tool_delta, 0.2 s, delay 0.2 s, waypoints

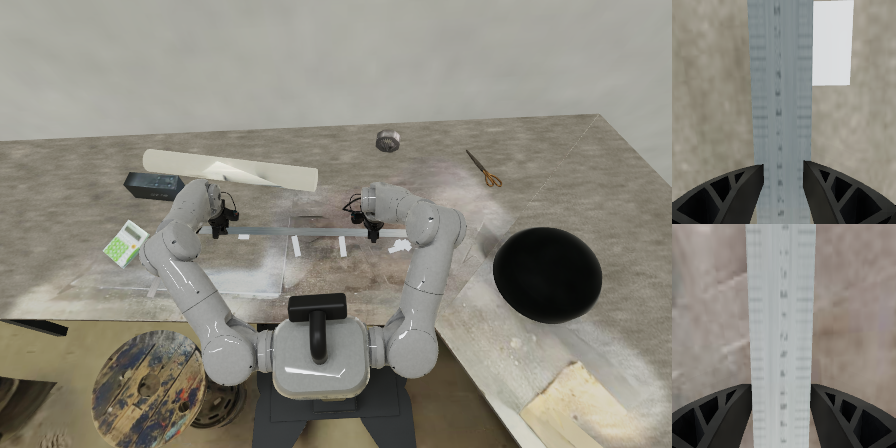R 116 1243 603, 0 100 5, 3 -5 100, 31. L -439 1243 619, 0 100 4, -3 4 -100, 31. Camera 1257, -2 89 46, 100 2 0

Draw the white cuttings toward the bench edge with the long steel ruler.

R500456498497500500469 L499544498497500499469
